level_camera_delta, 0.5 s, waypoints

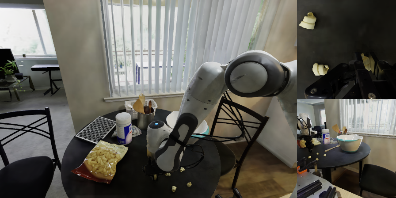R 47 709 524, 2 100 -1, -99 2 -11, 17. Camera 736, 1 42 91, 100 -2 0

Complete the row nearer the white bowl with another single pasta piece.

R487510506501502502486
